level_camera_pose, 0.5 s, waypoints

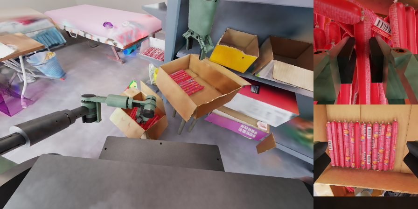R 172 237 472, 18 97 15, 44 5 -89, 75. L -133 728 409, -31 94 15, -81 -34 47, 14. Base. Head 5 52. Camera 876, 0 79 62, 100 0 0
R543559368518597515544505411075 L467682352469594515419466547014 B500500500 E500500

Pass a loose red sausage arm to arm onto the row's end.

R525561362494596529555527421061 L470672353476594522417468546000 B500500501 E499499
